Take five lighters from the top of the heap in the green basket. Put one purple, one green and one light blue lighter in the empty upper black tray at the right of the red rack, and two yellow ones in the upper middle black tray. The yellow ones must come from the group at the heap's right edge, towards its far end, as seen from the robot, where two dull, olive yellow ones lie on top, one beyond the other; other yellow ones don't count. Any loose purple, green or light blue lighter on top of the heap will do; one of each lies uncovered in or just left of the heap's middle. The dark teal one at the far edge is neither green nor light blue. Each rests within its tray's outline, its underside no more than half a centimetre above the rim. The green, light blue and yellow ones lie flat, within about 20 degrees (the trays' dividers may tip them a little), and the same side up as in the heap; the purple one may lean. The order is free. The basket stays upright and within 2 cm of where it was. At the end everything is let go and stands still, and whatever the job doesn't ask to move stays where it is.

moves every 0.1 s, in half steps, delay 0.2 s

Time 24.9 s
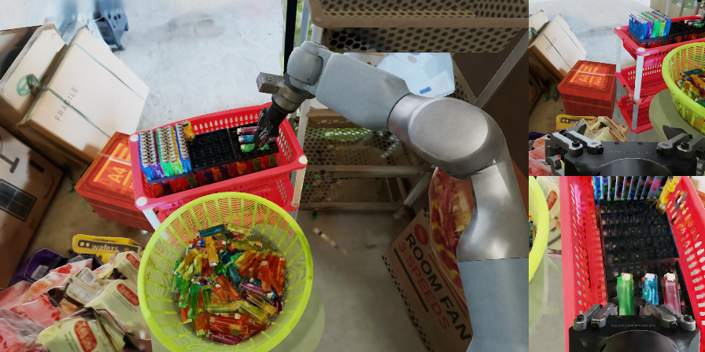C556 R492680399458591502486492599020e574590325 L395667264507559581600500492104e444631130

hold
hold
hold
hold
hold
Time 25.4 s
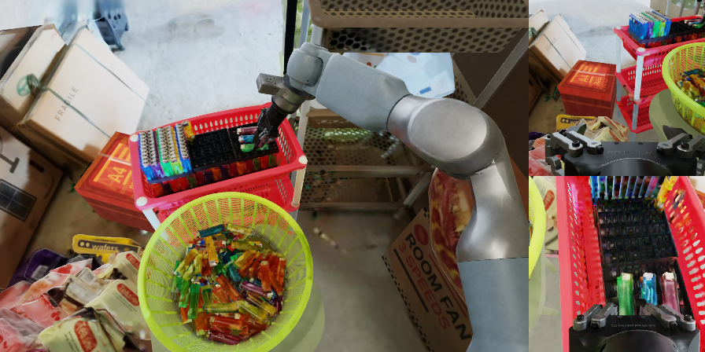C556 R492680399458591502487492599020e574590325 L395667264507559581600500492104e444631130

R500500500500500500514
R500500500500500500511
R500500500500500500508
hold
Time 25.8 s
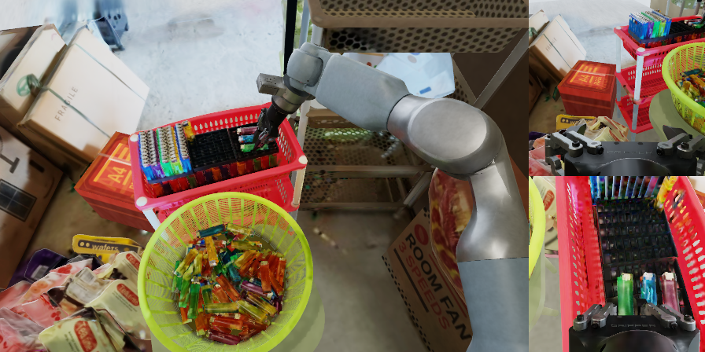C556 R492680399458591502487492599029e574590325 L395667264507559581600500492104e444631130

hold
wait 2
R505484497
R508468494500502500500
R513444466500504502507
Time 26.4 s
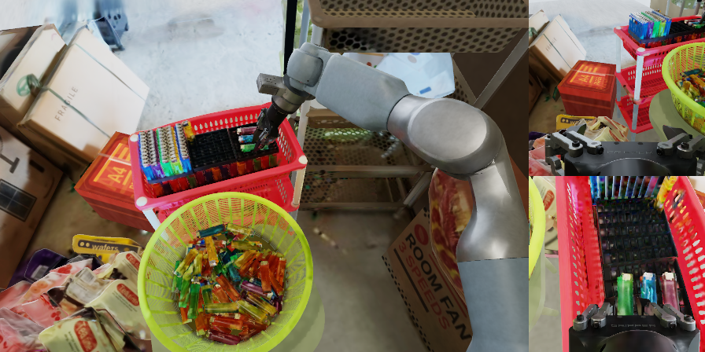C556 R492680398458591501487492599030e576588324 L395667264507559581600500492104e444631130

R517430438498506501507
R515442392496504501505
R507460364496504501500
R504486342494502499500
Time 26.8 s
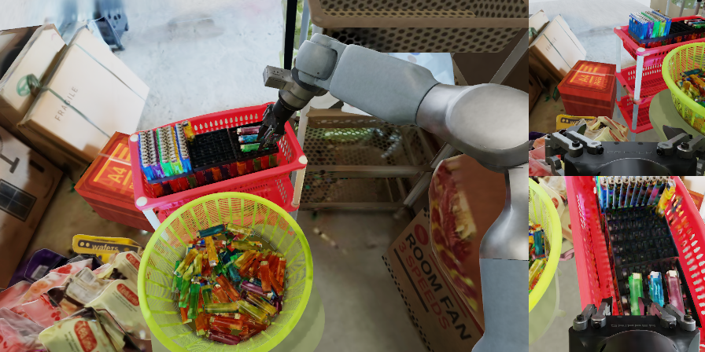C556 R496667389458590504493493599036e586578319 L395667264507559581600500492104e444631130

R501500339496502499500e560440449
R498518341496502499500e541444452
R504534344495502497500
R501552362494504499500
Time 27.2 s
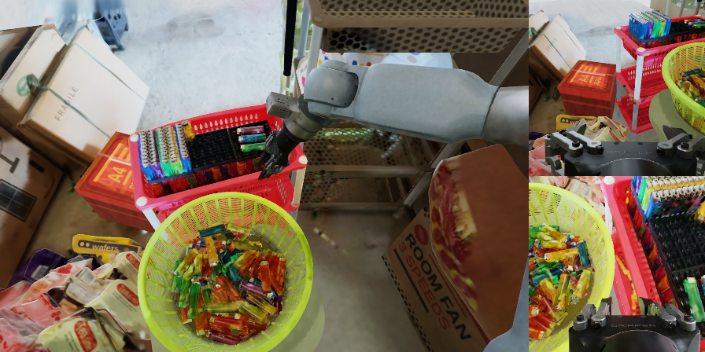C556 R496666359457590504498495600037e600567311 L395667264507559581600500492104e444631130

R495560379496502499500e493478486
R491562411496502499500e465472493
R496562443
R496548474
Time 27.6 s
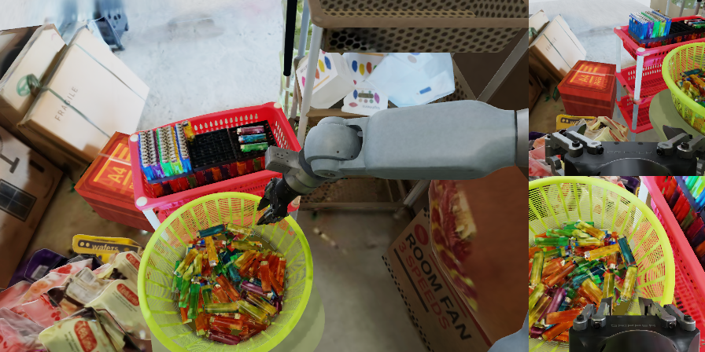C556 R495678336458591503502498600037e601563308 L395667264507559581600500492104e444631130

R494536484496502499500e466494506
R495516497e474486498
R501504504
R500496506
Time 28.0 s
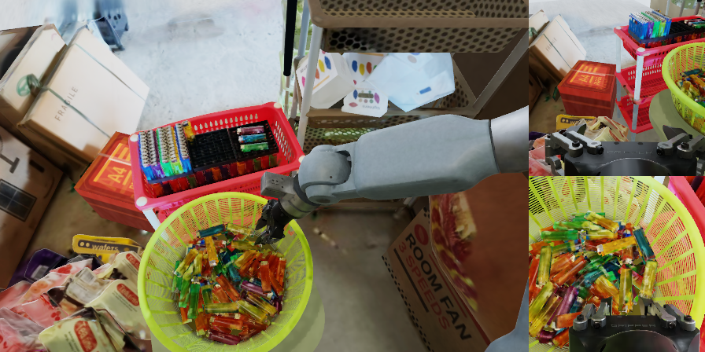C556 R494686332459591501503500600037e596562309 L395667264507559581600500492104e444631130

R500496502
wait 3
R495508503
R489518501
R482536500500502500500
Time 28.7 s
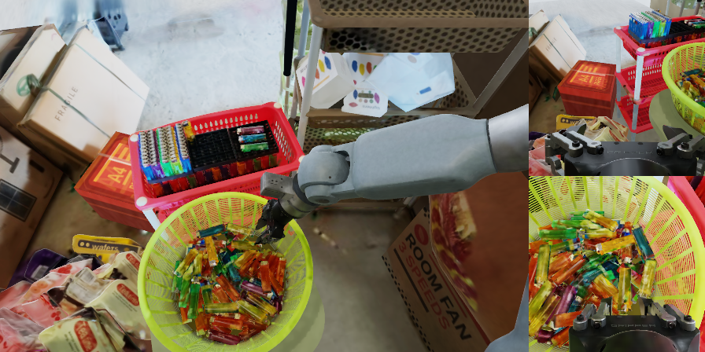C556 R494686332458591502503499600037e594562309 L395667264507559581600500492104e444631130

R475546500500504500500e452512519
R476548498e450514518
R481546501500504500500
R485538502
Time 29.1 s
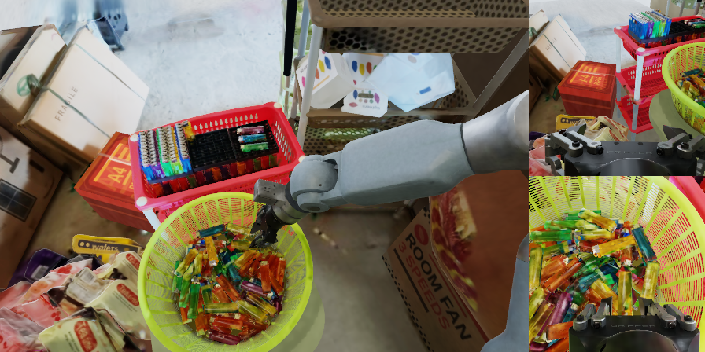C556 R489694332458591503505499600037e588565313 L395667264507559581600500492104e444631130

R488532499
R489520501
R492512500500502500500
R494504500500502500474
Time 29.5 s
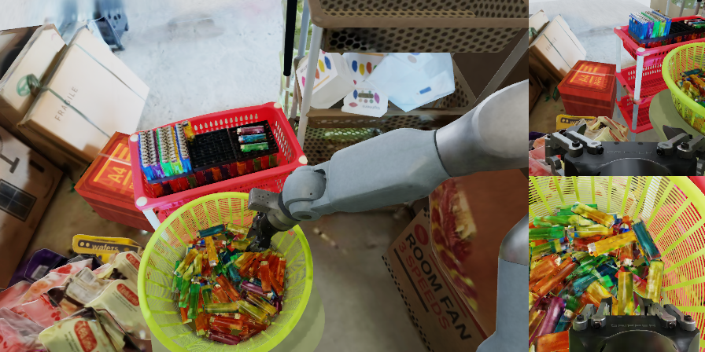C556 R487701333458591503507499600037e583569315 L395667264507559581600500492104e444631130

R496502499500500500474
R498500500500500500482
R498500500500500500491
R498500500500500500491
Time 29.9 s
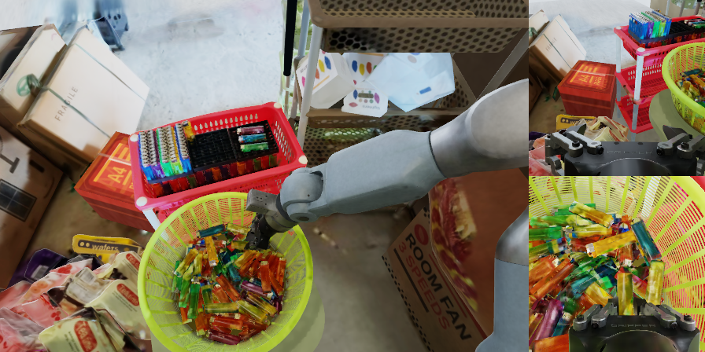C556 R487701333458591504508499600021e583569316 L395667264507559581600500492104e444631130

R498500500500500500491
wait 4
R498484500502498500490
R498466501
R493432513504496501490
R492408525506494501490
R478392554508492502490
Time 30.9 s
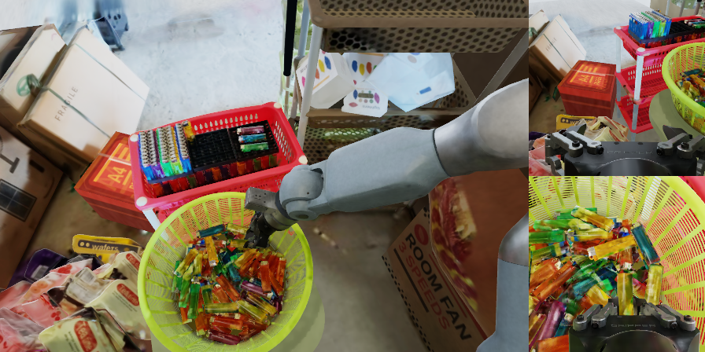C556 R486695333459591504506499600021e583566313 L395667264507559581600500492104e444631130

R471390582510492500490
R460404610512492501490
R455420623510492502490e448490495
R454444635510494502490e435512511
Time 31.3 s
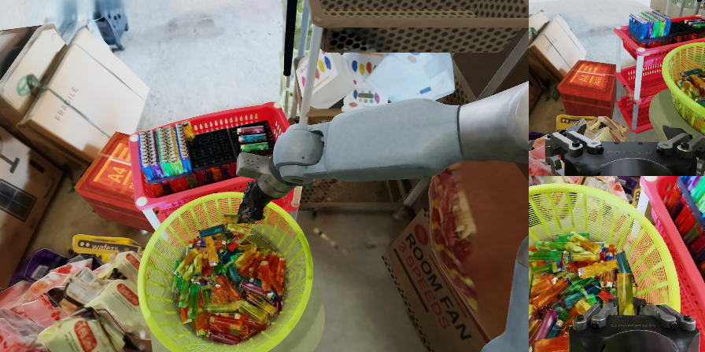C556 R481674346458591505499494600020e582560309 L395667264507559581600500492104e444631130

R456460644510494500490
R456482642508496500490
R454494643510496500490
R461510630510496500490
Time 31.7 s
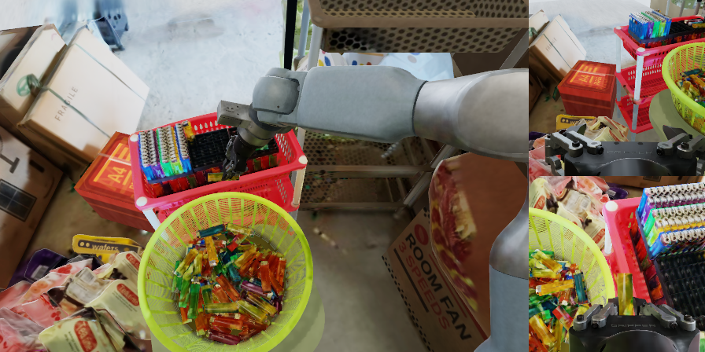C556 R471666371457590507494489599020e568565312 L395667264507559581600500492104e444631130

R467520617510496502490e439600538
R474530595508496502490e452602533
R477536577506498501490
R483538551
